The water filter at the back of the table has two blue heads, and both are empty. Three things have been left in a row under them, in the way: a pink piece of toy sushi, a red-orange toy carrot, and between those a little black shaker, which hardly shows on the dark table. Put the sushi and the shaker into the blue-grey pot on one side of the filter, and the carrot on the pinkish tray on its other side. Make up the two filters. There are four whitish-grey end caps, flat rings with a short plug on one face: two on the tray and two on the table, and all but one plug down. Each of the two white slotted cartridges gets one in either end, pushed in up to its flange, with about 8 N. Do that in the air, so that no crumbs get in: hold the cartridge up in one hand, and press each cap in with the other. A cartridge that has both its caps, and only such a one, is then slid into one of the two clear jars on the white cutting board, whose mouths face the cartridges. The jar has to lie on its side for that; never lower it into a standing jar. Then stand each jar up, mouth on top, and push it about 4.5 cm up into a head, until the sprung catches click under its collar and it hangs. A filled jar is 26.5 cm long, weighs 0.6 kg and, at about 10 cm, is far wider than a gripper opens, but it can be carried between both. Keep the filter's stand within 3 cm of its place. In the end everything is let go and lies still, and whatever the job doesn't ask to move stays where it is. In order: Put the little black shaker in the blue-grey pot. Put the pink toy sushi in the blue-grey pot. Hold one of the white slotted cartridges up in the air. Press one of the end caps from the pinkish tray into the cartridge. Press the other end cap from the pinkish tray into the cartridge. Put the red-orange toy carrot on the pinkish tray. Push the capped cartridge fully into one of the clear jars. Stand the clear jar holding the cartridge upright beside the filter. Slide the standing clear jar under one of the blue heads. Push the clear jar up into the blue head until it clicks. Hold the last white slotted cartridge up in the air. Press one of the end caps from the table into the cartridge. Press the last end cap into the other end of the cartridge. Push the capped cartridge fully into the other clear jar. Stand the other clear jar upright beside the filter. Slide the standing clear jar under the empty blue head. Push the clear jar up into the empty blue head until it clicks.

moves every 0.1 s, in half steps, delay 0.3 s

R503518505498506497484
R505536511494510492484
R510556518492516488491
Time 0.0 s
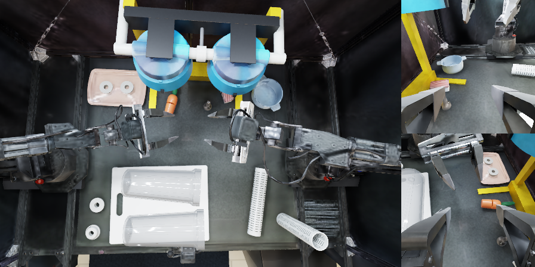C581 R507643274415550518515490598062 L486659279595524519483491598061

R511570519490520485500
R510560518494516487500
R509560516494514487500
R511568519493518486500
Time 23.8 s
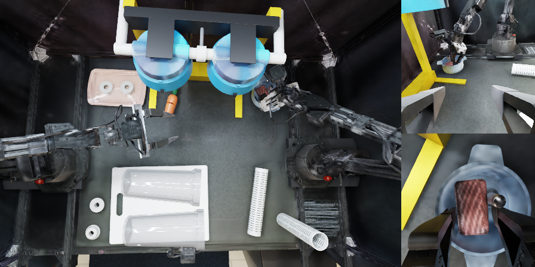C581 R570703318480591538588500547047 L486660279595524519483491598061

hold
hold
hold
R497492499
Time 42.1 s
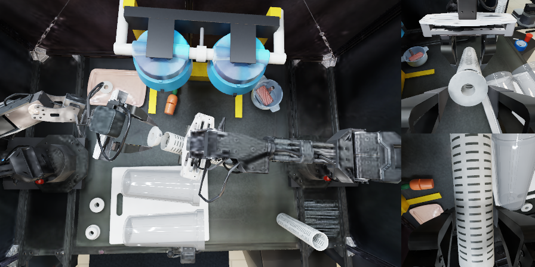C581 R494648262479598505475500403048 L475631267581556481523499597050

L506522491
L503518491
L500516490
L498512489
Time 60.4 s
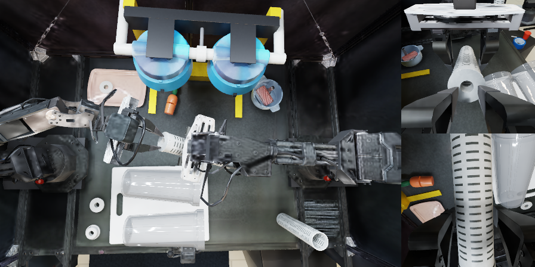C581 R493647262477597507475501403048 L479635264579558479526500597025

R492492513502502506490 L504510488
R492490513502502506490 L505510487
R492490510502502506490 L504510488
R492492510502504506490 L504508488
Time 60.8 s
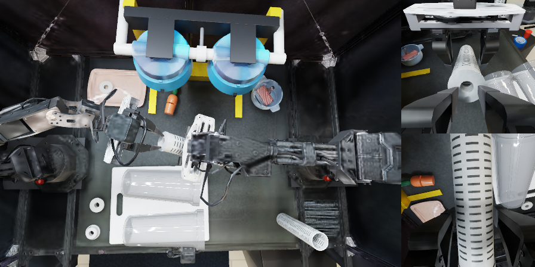C581 R493647262477597507476502403048 L479635264578559480525500597025

R492492510502504506490 L504508488
R492492510502504506490 L505508489
R491492511502504506490 L505508489
R491492511502504506490 L504510488
R491492511502504506490 L504510488
R491492511502504506490 L505508489
R491492511502504506490 L505508489
R491492511502504506490 L504510488
R491492511502504506490 L504510488
R491492511502504506490 L505508489
R492492510502504506490 L504510488
R492492510502504506490 L504510488
R492492510502504506490 L504510488
R491492511502504506490 L504508488
R492492510502504506490 L504510488
R491492508502504506490 L504510488
R491492511502504506490 L504510488
R495494506501504504490 L503508491
R498496504499502503490 L500506493498502501500
R502500499498502501490 L496502498498500497500
R505504494496502498490 L492498503
R505504494 L477488509498498497500
R508506494497502495490 L459480514
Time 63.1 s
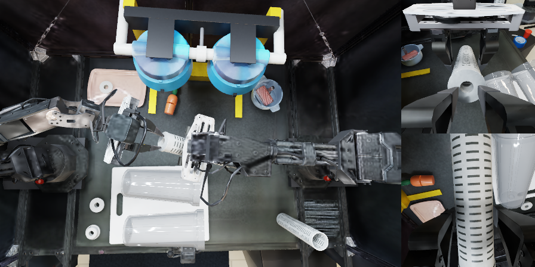C581 R493647262477597507476501403048 L479634263579558479526499597025

R508506494496508498490 L444490521496488505536
R508504497496514501490 L438508523495480513536
R509502499495524506490 L438534523495472521523
R513496498492534510490 L438550523495466525505
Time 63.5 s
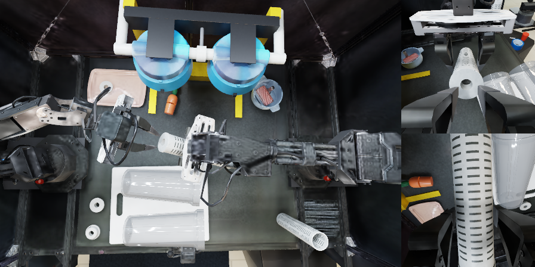C581 R494647261478597506474500403048 L474631265580557479525500597037

R515492497490538514490 L439560525496464527500
R518492498490538514490 L440562522498464526500
R517492496490538514490 L441564521498464526500
R515492497490538514490 L441562521499464523500
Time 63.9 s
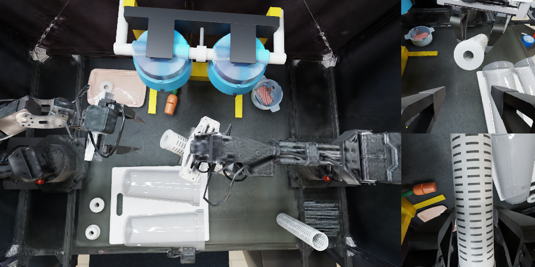C581 R495648261475597506457494410048 L464637269575566492505507600060

R515494494487538513490 L441562524500462522500
R517496496487538513490 L441562524501462523500
R515496494486538515490 L439562525503464522500
R515496494486538515490 L439562527502464521500
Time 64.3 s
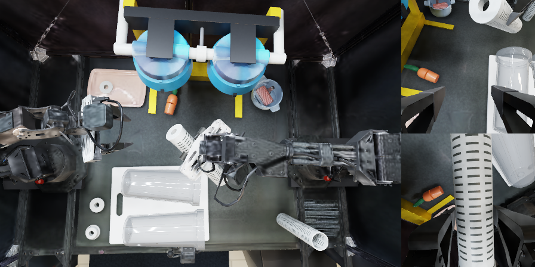C581 R497647261468594507436484424048 L455646272566575507480509598060

R515496494486536515490 L436564534499464520500
R514496493486534515490 L435562540498466521500
R512498492490522510490 L451548531497476517500
R510498490490520507490 L449546540496478515500
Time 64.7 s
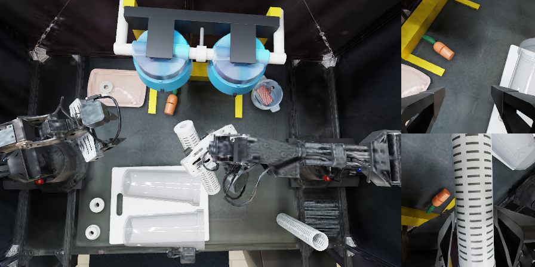C581 R499646262461592508422472444048 L445655276555582519458507590060

R510500490488524508490 L446552545492476517500
R510500490490522510490 L447550543492478517500
R509500489490520510490 L446550545491480518500
R508500487487520509490 L442552547488480518500
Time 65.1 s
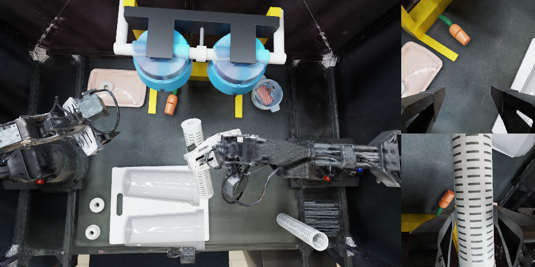C581 R500646262458590509416464460048 L438661282545586524446505584060

R509500489487522509490 L439554552486478519500
R509500489487522509490 L439554552484478519500
R509500489487522509490 L439554552484480519500
R511500488487520509490 L439554552484480519500
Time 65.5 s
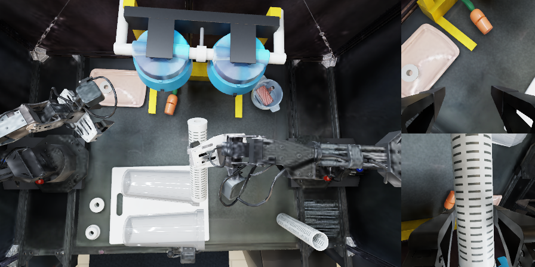C581 R501646262454588509413457474048 L430668291535591524436505577060

R508500487490514507490 L454538536487486513500
R508502487490514507490 L458532538489488512500
R507502488488518508490 L454534546490486514500
R508500487487520509490 L444540556487482516500
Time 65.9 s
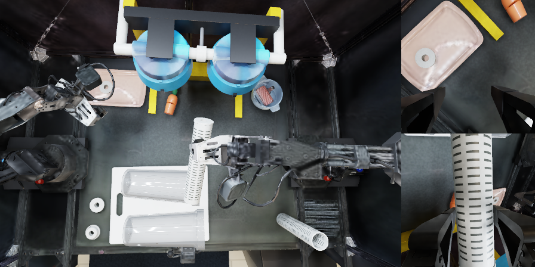C581 R503645262450586510413451489048 L421677299524595518429504570060

R507502488490512507490 L457530539492486513500
R508502487490512507490 L468530546492486513500
R508502487488514508490 L474538554489484515500
R507502488488516508490 L471540561487482516500
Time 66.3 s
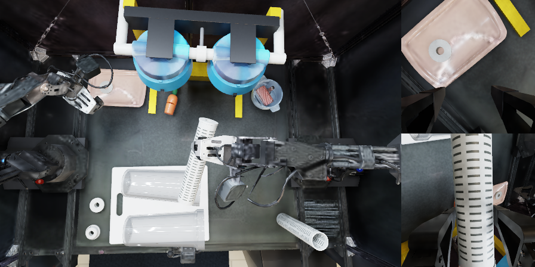C581 R504645262447584510415447502048 L414682307515598513423503564060

R505504489492512506490 L485542563486480515500
R504504488494506502490 L500540560488482511500
R504502488494502502490 L506538552490486510500
R504504488 L499526534493490507500
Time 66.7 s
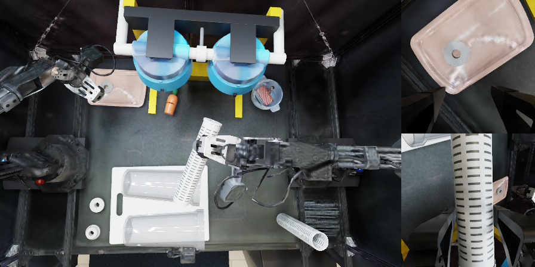C581 R504644262445583511418444512048 L412689317507600507418502557060

R502504489 L496524522496492505500
R502504492 L492526513498494504500
R502504492 L491528511498494504500
R502502492 L492522510
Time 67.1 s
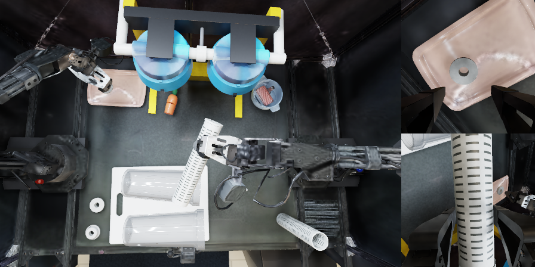C581 R505644261444582510419443514048 L415695323503600501415502553060

R501502494 L491516508
L489514505
L488514503
L488514501
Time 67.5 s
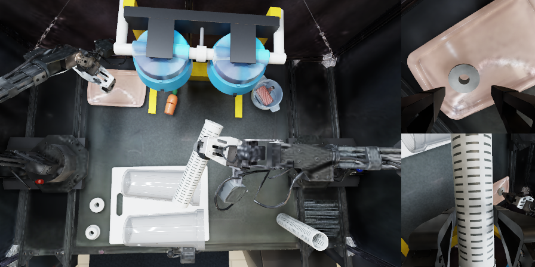C581 R505645260444582510419443514048 L415700324502600500414502551060

L486516497
L485512496
L484506494
L484502494
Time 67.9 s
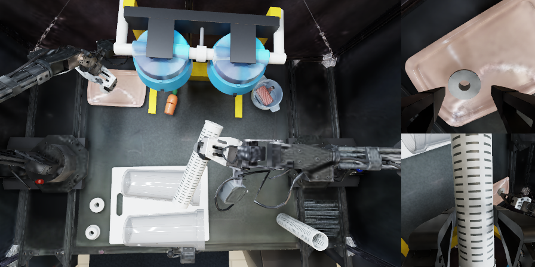C581 R505645260444582509419443515048 L416702326502600501414502551060

L484502494
L484502494
L484502494
L488502493
L493498497
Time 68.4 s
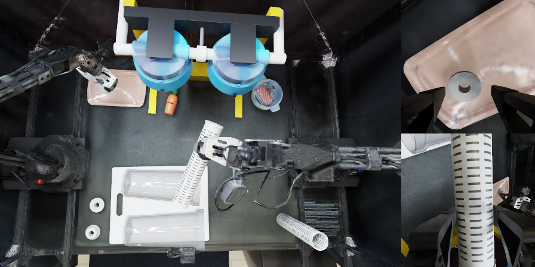C581 R505645260444582509419443515048 L416703326502600501414501551060

L497496499
hold
hold
hold
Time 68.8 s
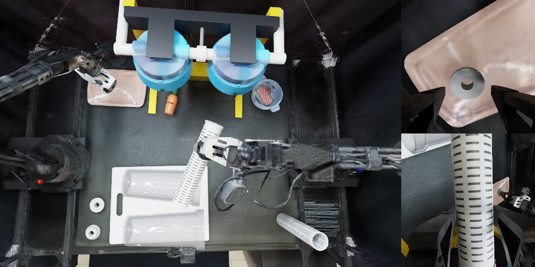C581 R505645260444582509419443515048 L414703325501600500414501550060

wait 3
R502504499497508502490 L502502499
R503506498492514506490
R505508497486522512490 L502506499
R507512495482528512490 L500508500
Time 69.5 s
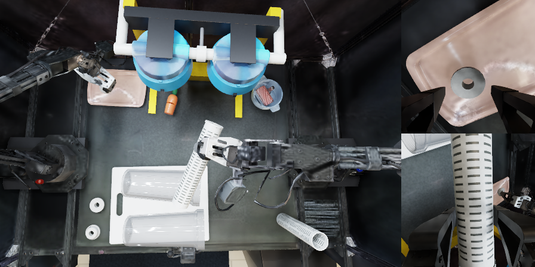C581 R505645260444582510419443517048 L414703325501600500413501550060

R508512494479530515490 L500514500
R508514494479530515490 L501520497
R508514494477530516490 L501526497
R507516493477530516490 L499528498
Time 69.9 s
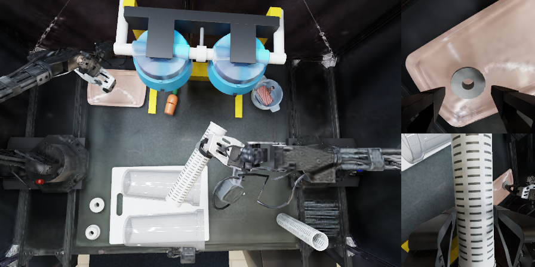C581 R506648260440580511428441537048 L414703325501600501413501550060

R508516494477530516490 L501522497
R508514494477528516490 L501520497
R508514494477528516490 L501514497
R507514495475528517490 L499510498
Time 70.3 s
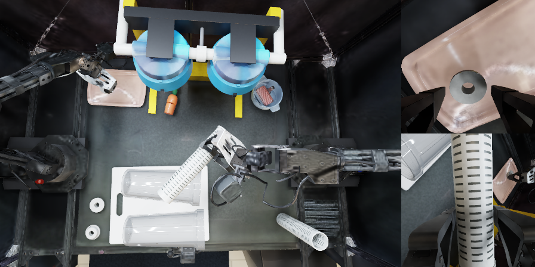C581 R508651259435575512444442560048 L414706325502600501413501550060

R507514495475528517490 L501508497
R507514495475526517490 L501508497
R507516493474524515490 L501508497498500501474
R508516494474524515490 L501508497498500501474
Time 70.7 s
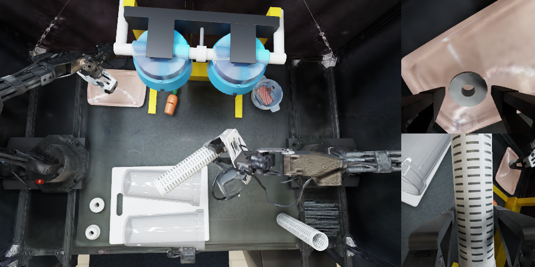C581 R509653258430570513464449578048 L414707325502600501413501550060

R508516494474524515490 L499506498498500501485
R505516494474524515490 L501506497498500501485
R507516493472524516490 L501506497498500501485
R507516493472522516490 L501504497
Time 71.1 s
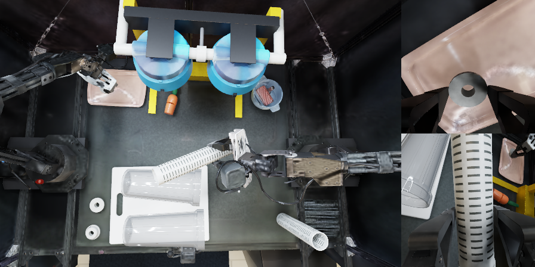C581 R511656257426566514484462591048 L414707325501600501413501550050

R508516494475522517490 L501500497
R505516494475520517490 L501498497
R504514492480514514490 L501482497
R504512495487508509490 L502470499
